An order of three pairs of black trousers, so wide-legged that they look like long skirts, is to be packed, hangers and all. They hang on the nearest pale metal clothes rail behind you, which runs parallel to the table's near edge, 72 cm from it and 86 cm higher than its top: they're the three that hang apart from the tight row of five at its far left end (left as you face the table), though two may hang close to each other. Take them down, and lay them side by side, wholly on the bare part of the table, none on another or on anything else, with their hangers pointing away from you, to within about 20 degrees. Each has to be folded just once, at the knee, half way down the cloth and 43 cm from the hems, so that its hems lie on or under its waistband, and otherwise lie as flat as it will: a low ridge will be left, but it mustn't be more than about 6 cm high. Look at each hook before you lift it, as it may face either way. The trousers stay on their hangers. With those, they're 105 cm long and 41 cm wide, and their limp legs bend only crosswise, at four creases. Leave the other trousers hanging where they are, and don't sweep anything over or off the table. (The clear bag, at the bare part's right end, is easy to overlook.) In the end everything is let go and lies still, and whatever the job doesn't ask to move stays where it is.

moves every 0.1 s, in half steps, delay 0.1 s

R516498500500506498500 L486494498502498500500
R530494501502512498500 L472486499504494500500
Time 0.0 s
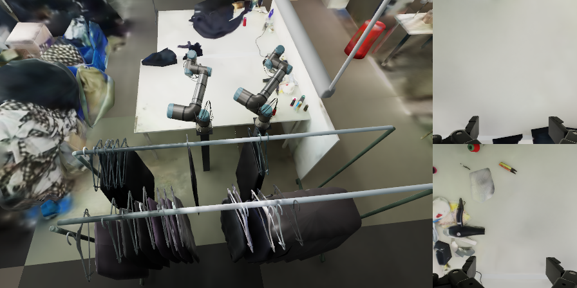C560 R632855676495588548401501489088 L455859657495589545400499490087

R570488500503526494500 L438470495510486501500
R605482498505538492500 L408454492514480502500
R648474492507556491500 L371434483522472502500
R681466486510568487500 L344422476526468505500
R702462472512576485500 L325412464528464505500
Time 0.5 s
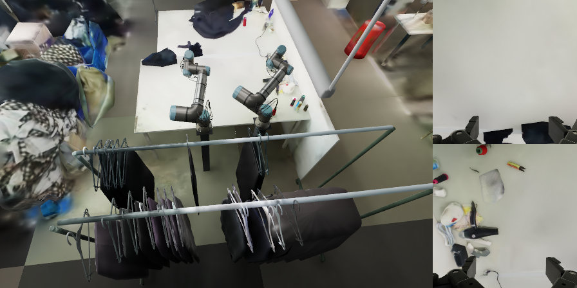C560 R644854676505587549400503504088 L445855656491587549402499482087

R714458462512582485500 L316406453529462507500
R715456446514584485495 L314402439529460511495
R715456434514586485495 L313400429531460514495
R710454419516586484494 L316400415528460515494
R706454408516586484490 L322400403528462517490
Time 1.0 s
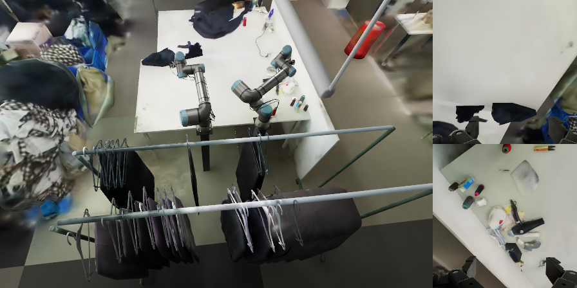C560 R675848670532583547411509545086 L418841648476578558407499463086

R697452395516586482500 L329400390528462519495
R690454385518586482500 L334402381526462523500
R680454371518586482500 L344402370525464525500
R672454362520586480500 L351402360523464527500
R662454351520584480500 L362402350521464529500
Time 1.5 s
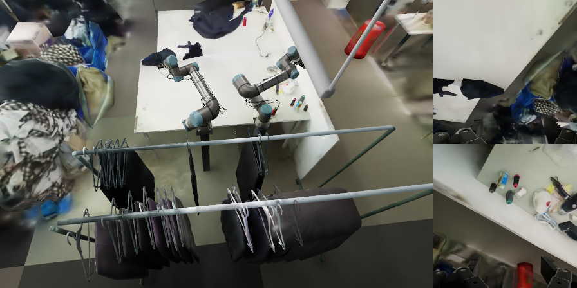C560 R707840653560574531444510582078 L390826630455565561417496444080

R653454342521584478500 L369402342519464530500
R640452333523584476500 L382402332515464532500
R630452325523584476500 L391404327512464534500
R615452318523582474500 L404404318510466535500
R606452313523582472500 L414406313508466537500
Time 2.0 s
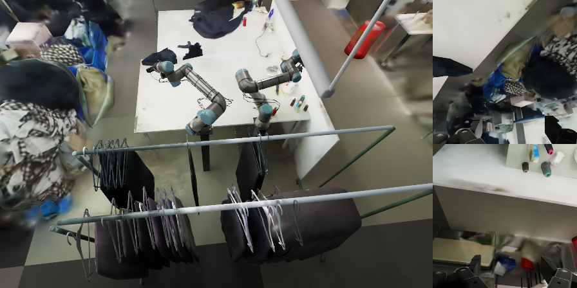C560 R729833629577563509485504599078 L371812606435551556431490429080

R590452307523582470500 L427406307506466539496
R581452302524580468500 L438408302502466538500
R565452296522580466500 L452410297500466540495
R555452293522580466500 L463410295496466540490
R540454291522578464500 L479412292491466541495
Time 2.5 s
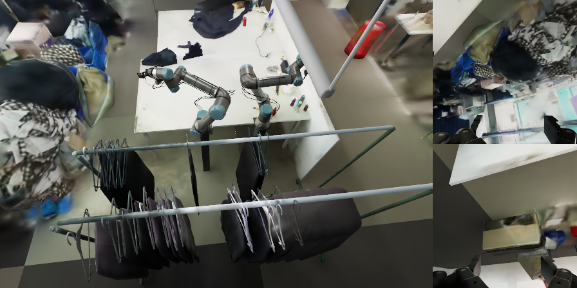C560 R741826602584552484523492597078 L361800580419537545445480419077

R528454290522578462500 L489414290489464541500
R512454290521576460495 L506418289485464541500
R502456289521576458495 L518422289483464540500
R485456291519574456494 L534428288477464540500
R473458292517574454490 L546432290475464540500
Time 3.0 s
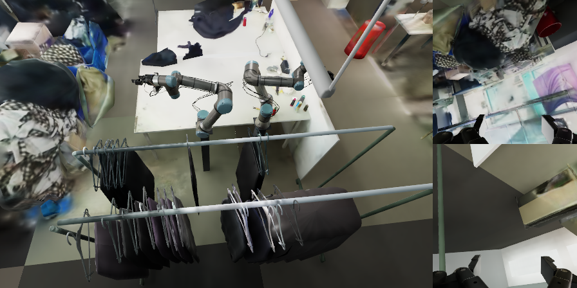C560 R745819571581539456556474579076 L360788548406521527467466412073

R459458294516574451500 L564440292470462537500
R448460297516574449500 L575446295468462537500
R434462301514572449500 L591454301464460534500
R423464304512572447500 L601462304460460532500
R411466311508570447500 L616468312456458529495
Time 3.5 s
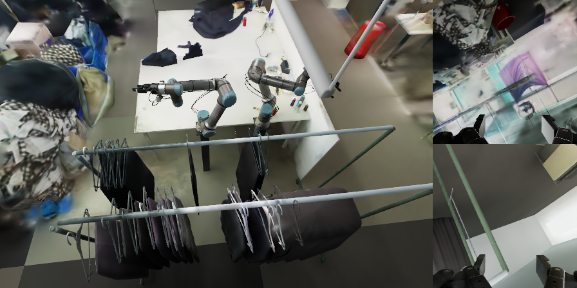C560 R740813540566525430572452551067 L369779517400505506492449414073

R400468316506570444500 L625472317455458527495
R387470324504568444500 L638478328451458523493
R378472331503568442500 L647482337447458520490
R365476340499566441500 L656488348446456516495
R358478347497566441500 L663492359444456514500
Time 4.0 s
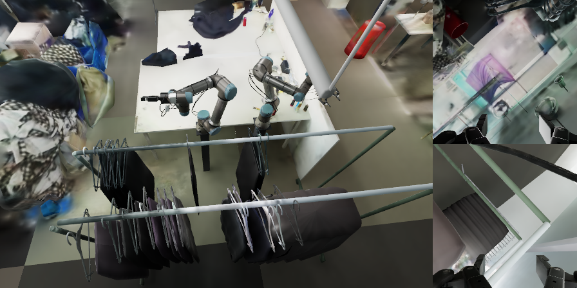C560 R725808513542512410568430523068 L387775490402490485518431430068

R347482356493566439500 L667496372443456510500
R340484363491566439500 L670500382443456506500
R331488374487564440500 L673504397441456501500
R326492384485564440500 L673506407442456497500
R319496395481562439495 L674512419442454494500
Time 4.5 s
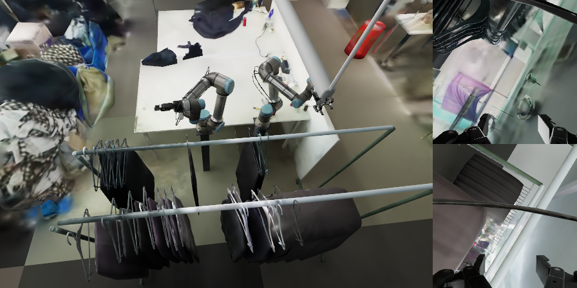C560 R702805491511500401548412505068 L412774470408478468534415459066

R313500405478562441495 L673516427443454490500
R308504414474562441493 L672526437445454486494
R303508424472562443490 L671532445445456484494
R298514433468562444495 L668546454446456480493
R295518441466562446500 L665556460446456478490
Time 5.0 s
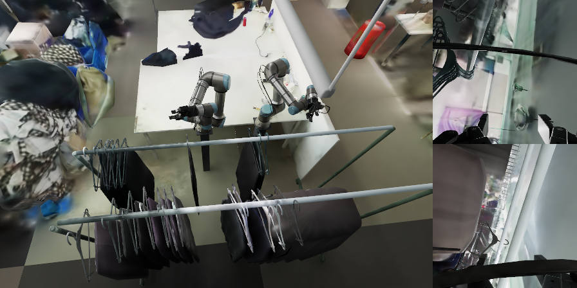C560 R671804475474490404517402506061 L441777458416471454534406497063

R290526450463562450500 L661574468449456474493
R287532458461562451500 L658590471449456472500
R285540464459562455500 L648614476453456471495
R282546467457564457500 L637634479455456469500
R282554467458564463494 L615658481459460467500
